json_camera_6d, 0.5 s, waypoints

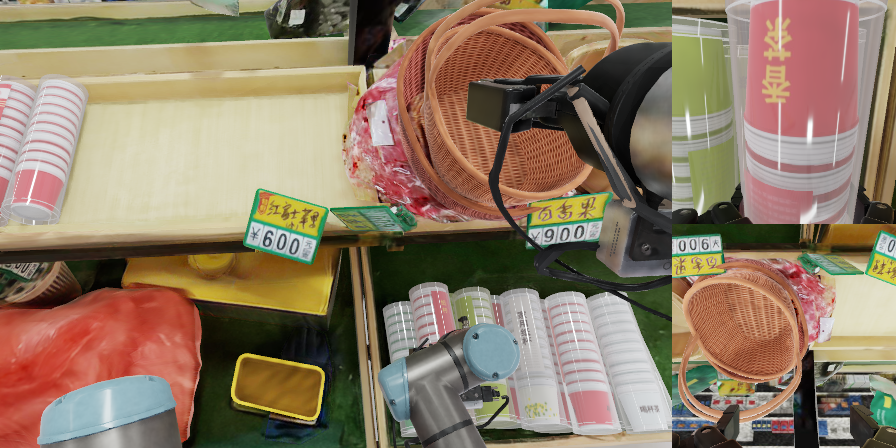R 168 -112 376, -5 -37 93, -100 5 -3, 88. L 210 262 904, -1 29 96, -100 5 -3, 77. Camera 1046, 0 -59 -81
{"right": {"position": [0.168, -0.112, 0.376], "rotation": [0.032, 0.926, 0.376, -0.998, 0.049, -0.035], "gripper": 0.088}, "left": {"position": [0.210, 0.262, 0.904], "rotation": [0.061, 0.957, -0.285, -0.998, 0.055, -0.030], "gripper": 0.077}}

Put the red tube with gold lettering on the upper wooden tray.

{"right": {"position": [0.168, -0.112, 0.376], "rotation": [0.032, 0.926, 0.376, -0.998, 0.049, -0.035], "gripper": 0.088}, "left": {"position": [0.122, 0.218, 0.700], "rotation": [0.108, 0.956, -0.271, -0.984, 0.142, 0.110], "gripper": 0.036}}
